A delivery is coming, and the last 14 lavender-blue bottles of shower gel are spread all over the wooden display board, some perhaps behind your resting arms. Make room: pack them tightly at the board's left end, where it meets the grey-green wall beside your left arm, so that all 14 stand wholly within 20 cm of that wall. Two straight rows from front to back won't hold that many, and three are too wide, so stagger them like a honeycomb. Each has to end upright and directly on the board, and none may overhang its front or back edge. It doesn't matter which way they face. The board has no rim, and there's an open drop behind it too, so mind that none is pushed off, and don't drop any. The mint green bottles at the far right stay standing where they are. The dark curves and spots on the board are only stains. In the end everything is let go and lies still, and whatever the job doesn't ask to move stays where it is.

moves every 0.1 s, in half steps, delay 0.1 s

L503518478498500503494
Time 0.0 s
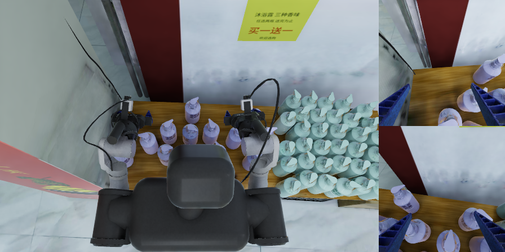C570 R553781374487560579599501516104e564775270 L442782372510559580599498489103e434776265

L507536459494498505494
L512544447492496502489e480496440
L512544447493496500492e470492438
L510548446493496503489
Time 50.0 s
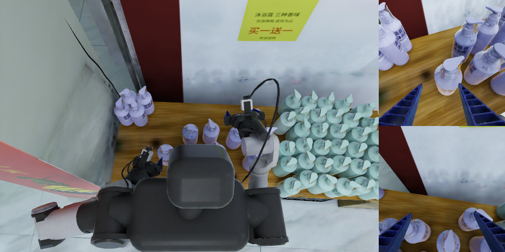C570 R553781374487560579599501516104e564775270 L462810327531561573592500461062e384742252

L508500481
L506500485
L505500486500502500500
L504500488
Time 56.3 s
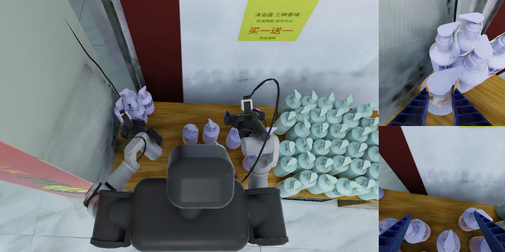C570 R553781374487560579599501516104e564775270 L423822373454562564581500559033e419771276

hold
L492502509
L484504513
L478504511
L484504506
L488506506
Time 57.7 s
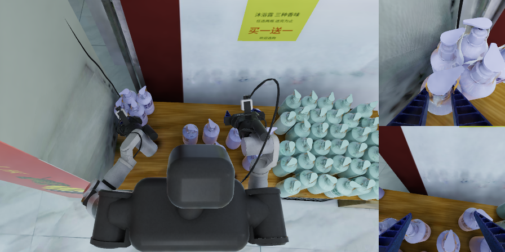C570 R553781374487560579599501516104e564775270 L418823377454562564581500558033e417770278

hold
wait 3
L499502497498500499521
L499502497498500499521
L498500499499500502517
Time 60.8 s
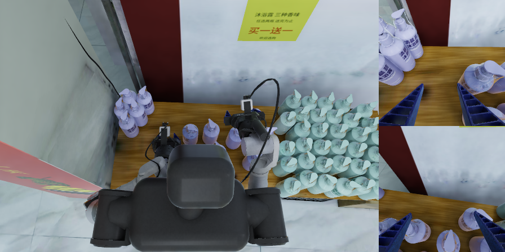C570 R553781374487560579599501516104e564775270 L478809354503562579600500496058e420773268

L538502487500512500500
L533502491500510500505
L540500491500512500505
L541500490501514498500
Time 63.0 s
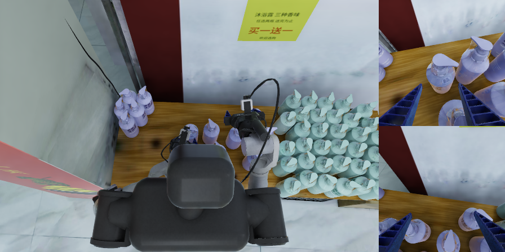C570 R553781374487560579599501516104e564775270 L499815354519562576597500476062e428774273

L509538550
L509538550
L507532543
L503524534e506492531
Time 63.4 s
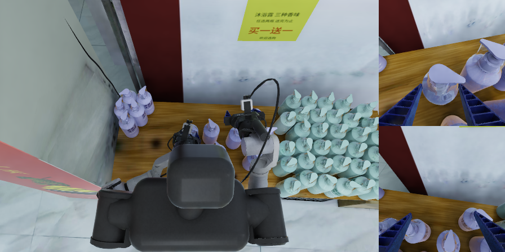C570 R553781374487560579599501516104e564775270 L501822362519562576597500476062e431774278

L502512518500500500460e500494522
L501502506500502500460
L500500500500502500460
L499500502500500500468
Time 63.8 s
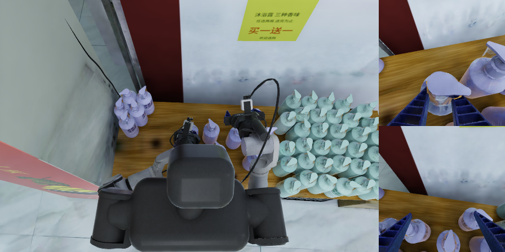C570 R553781374487560579599501516104e564775270 L501824366519562576597500476033e432773281

L499500502500500500468
L499500502500500500468
L494486501
L489472502
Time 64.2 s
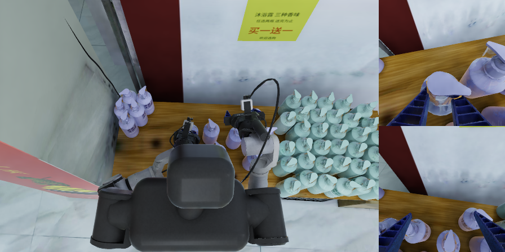C570 R553781374487560579599501516104e564775270 L501824365519563576597500475033e431773281

L465468512501490498490
L449468518504482498490
L436478519504478498490
L437486517504478498490
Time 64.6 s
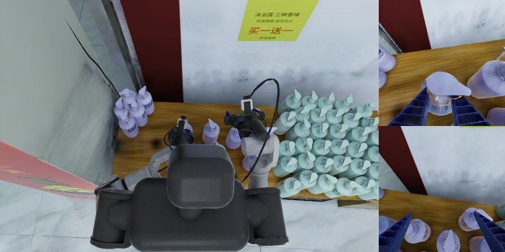C570 R553781374487560579599501516104e564775270 L492821366512563577599501484032e428772280

L436488519504478498490
L434488518503480499490
L434488518503480499490
L436488519504478498490
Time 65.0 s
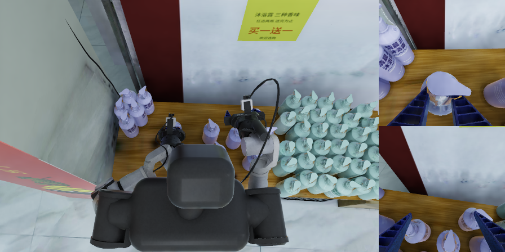C570 R553781374487560579599501516104e564775270 L476821369499563578600501501032e425772278

L436488519504478498490
L433488519503478499490
L431488518503478499490
L434490518503480499490
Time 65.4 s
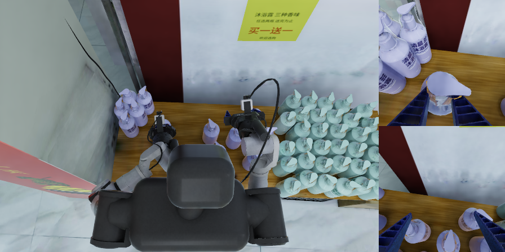C570 R553781374487560579599501516104e564775270 L463820372487563577599500517032e423772277

L459492513503488499490
L465494512503490499490
L463496511503488499490
L458496515504486501490
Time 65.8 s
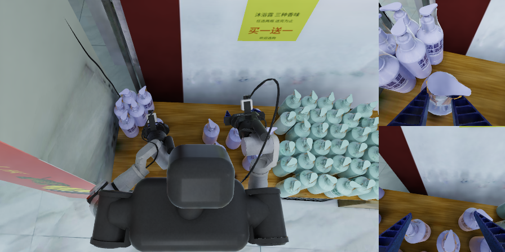C570 R553781374487560579599501516104e564775270 L455821373481563575597500524032e422772276

L473494511504492501490
L479494510503494499490
L480494511503494499490
L480494511503494499490
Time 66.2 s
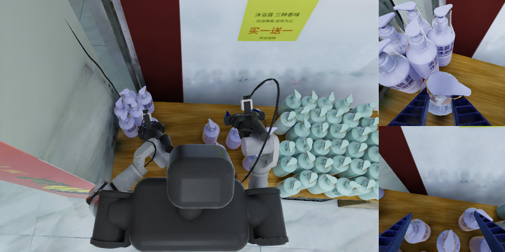C570 R553781374487560579599501516104e564775270 L449822374476563574595501531032e421772276

L483492510503494499490
L486492510
L487492508503496499490
L488492511
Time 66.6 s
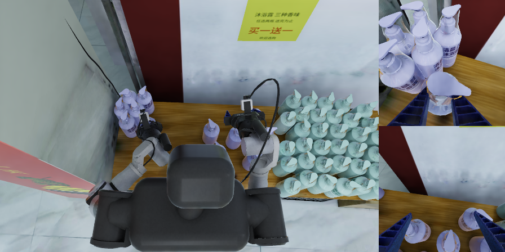C570 R553781374487560579599501516104e564775270 L446822374474563573594501534032e421772276

L486494510503496499490
L492492509e507502497
L497490508
L500490507
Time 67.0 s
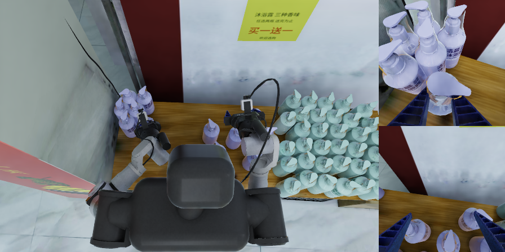C570 R553781374487560579599501516104e564775270 L445823375472563572594501535032e421772276

L500490507
L500490507
L500490507
L501492506
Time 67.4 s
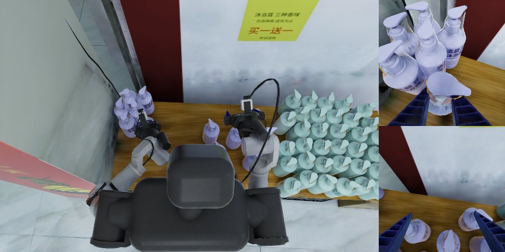C570 R553781374487560579599501516104e564775270 L444822375472563573594500535032e422772276

L502494504
L502496504
L501498503
hold
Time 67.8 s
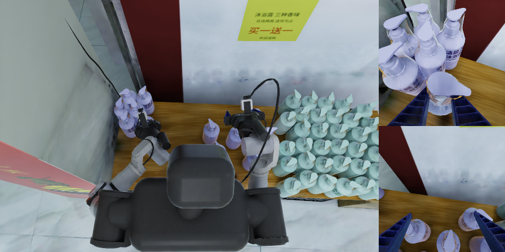C570 R553781374487560579599501516104e564775270 L445822375472562573594500535032e422772276

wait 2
L489502502
L478504504
L474506502
L484508499
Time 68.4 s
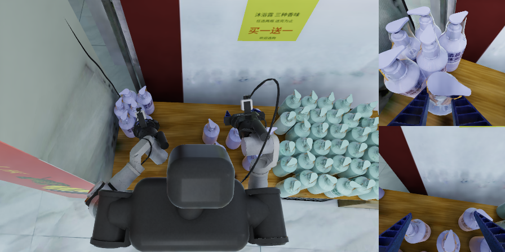C570 R553781374487560579599501516104e564775270 L442821376473562574594500535032e420771276

L488508499
L487508501
L486508500
L487508498
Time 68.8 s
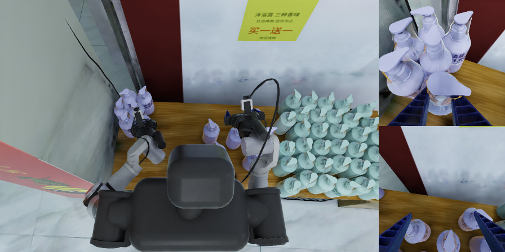C570 R553781374487560579599501516104e564775270 L440822377473562574594500535032e419771275

L491506499
L492508497
L494512498
L494510498
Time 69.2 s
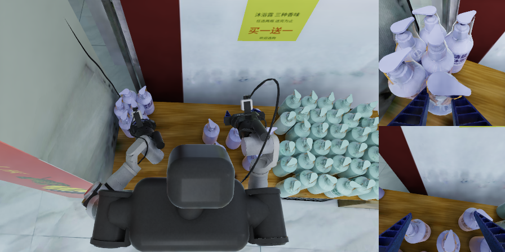C570 R553781374487560579599501516104e564775270 L439823377473562574594500535032e418771275

L497506498
hold
hold
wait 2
L498502499499500502522
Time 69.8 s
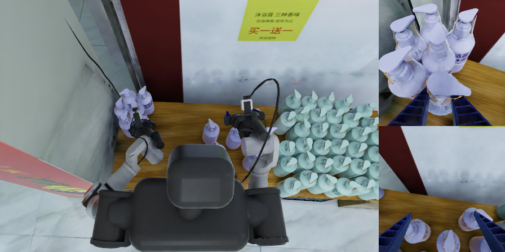C570 R553781374487560579599501516104e564775270 L438824377472562574594500535032e418771275

L498502499499500502522
L501502498499500502518
L502506494
L499506494
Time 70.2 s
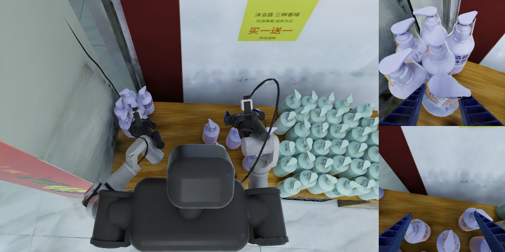C570 R553781374487560579599501516104e564775270 L438823378472561574594500535053e418771275

L501506496
L499504497
L508484474
L516464453
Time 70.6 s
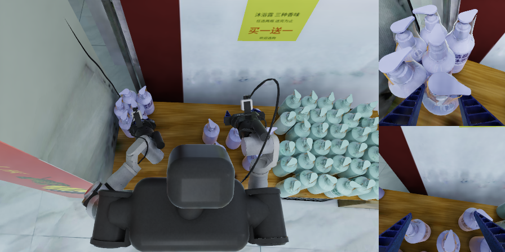C570 R553781374487560579599501516104e564775270 L438823376472562573594501535053e418770274

L524440451501510498500
L522428454504518498500
L533444455506526499500
L547468450504532501500
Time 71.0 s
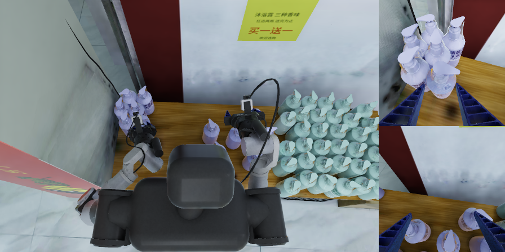C570 R553781374487560579599501516104e564775270 L442811366478561576596501527053e412769268

L552488449503534499500
L551494450503532499500
L551498450504532501500e475482456
L551500450506532499500e475480456
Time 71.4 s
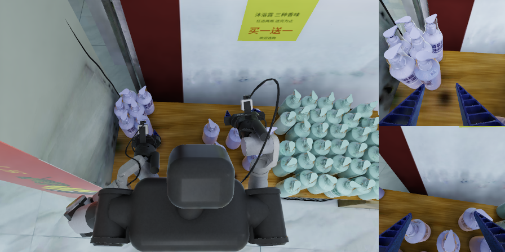C570 R553781374487560579599501516104e564775270 L453808356497559581600501503053e404764260

L548504448504530498505
L550502449503532499505
L552502449503532499500
L551500450504532498500
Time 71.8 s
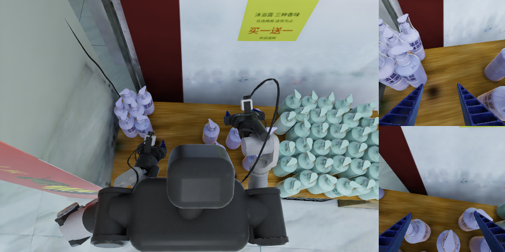C570 R553781374487560579599501516104e564775270 L463809346516556581598501480058e399760253

L551502448501532498500
L548502448503532499500
L550500449504532498500
L549504451502530497500
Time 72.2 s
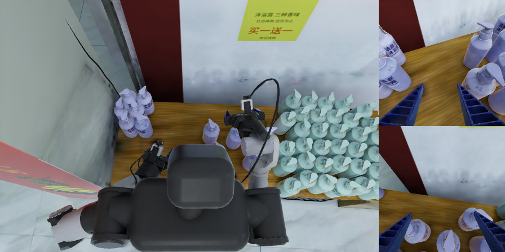C570 R553781374487560579599501516104e564775270 L474809336536554576590500457058e394755251

L529502472501518498500
L523502474500516500505
L528500470503520499505
L529500472501518498500e496494495
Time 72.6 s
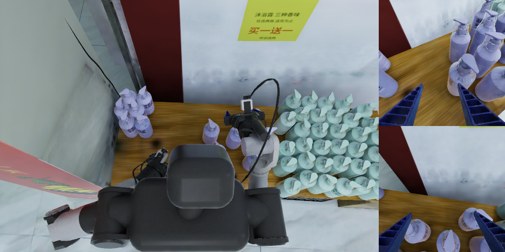C570 R553781374487560579599501516104e564775270 L481809329548552570583500444061e392752251

L518502481501512498500
L514500487501508498500
L512502486500508500500
L515500486501510498500
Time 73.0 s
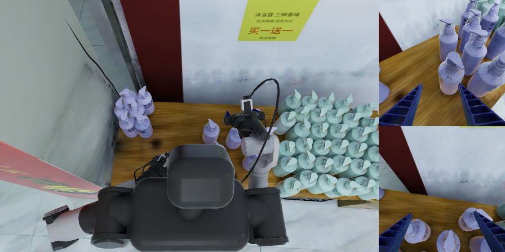C570 R553781374487560579599501516104e564775270 L485809324554551566577500437062e391751250

L512500489501508498500
L508502491502506501500
L508500491500506500500
L508500491501506498500
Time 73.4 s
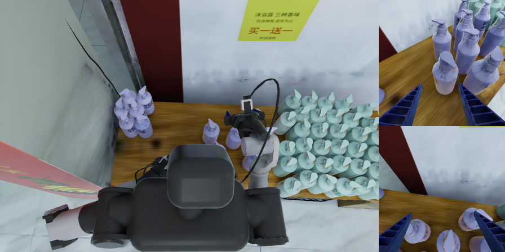C570 R553781374487560579599501516104e564775270 L487809322558551563574500432062e390751251

L511500491501506498500
L506502492
hold
hold
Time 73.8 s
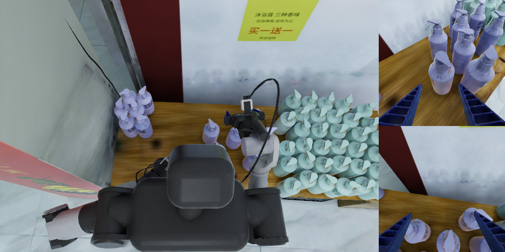C570 R553781374487560579599501516104e564775270 L489810321560550562572500431062e390751252

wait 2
L513512514
L525524527
L531530533
L531534533
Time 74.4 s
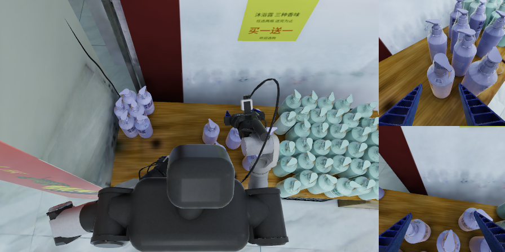C570 R553781374487560579599501516104e564775270 L492812324561550562572499430062e393754255

L531536533
L531534536
L532534534
L532532534
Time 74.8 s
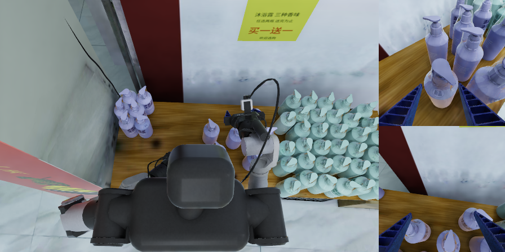C570 R553781374487560579599501516104e564775270 L500820332560550562572500430062e401762262

L525528527
L520522521
L510512510500500500460
L503502502500500500460
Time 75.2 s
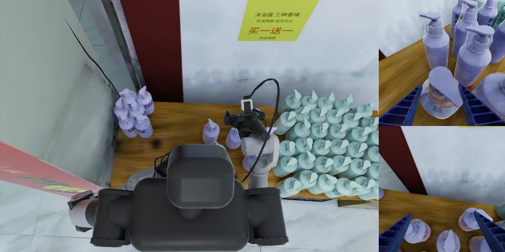C570 R553781374487560579599501516104e564775270 L504825336560550562572500430049e406765265

L500500500500500500460
L500500500500500500467
L500500500500500500467
L500500500500500500467
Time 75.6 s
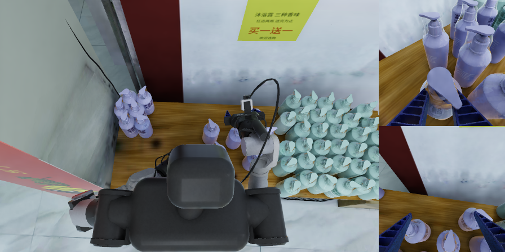C570 R553781374487560579599501516104e564775270 L504825336560550562572500430033e406765265

L494488501
L489474505500498500490
L469468513502486501490
L456464518504478498490
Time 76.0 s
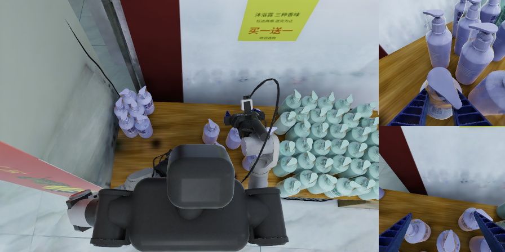C570 R553781374487560579599501516104e564775270 L500824336558552563574500432033e404764264

L443476519502472497490
L439486521502470497490e510504436
L440488520502470497490e514504437
L438486520504472498490
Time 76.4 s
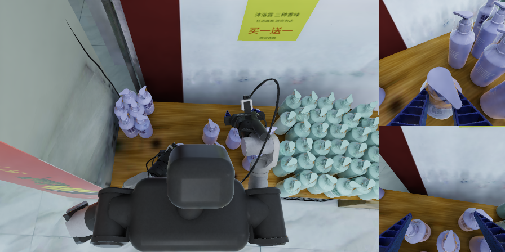C570 R553781374487560579599501516104e564775270 L486821339542552575587500451033e405764253

L438486520503472499490
L438488520503470499490
L439486521504470498490
L438488520504470498490
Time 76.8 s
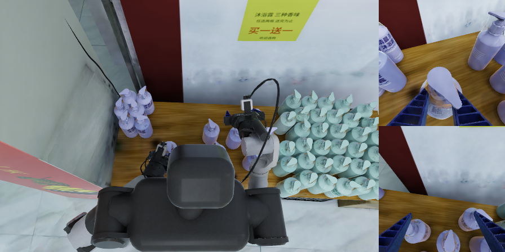C570 R553781374487560579599501516104e564775270 L473821342525552582596501471033e408764244

L435488521504470498490
L435488521503472499490
L435488521503472499490
L436486522503470499490e533508477
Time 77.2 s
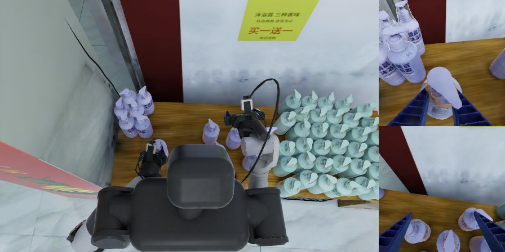C570 R553781374487560579599501516104e564775270 L459821345507552585600500491033e412765238

L435488521503470499490e535510481
L432488521503470499490
L429490522504470501490
L432490521504470501490
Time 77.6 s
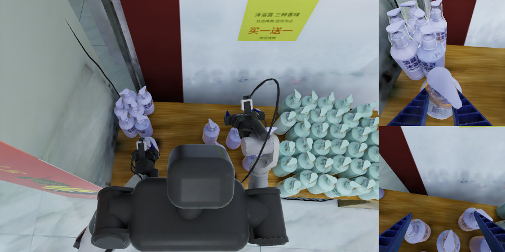C570 R553781374487560579599501516104e564775270 L447821348491552585599500511033e418767236

L432492521502470501490
L432490524502472501490
L433488527504472501490
L434490525504470501490
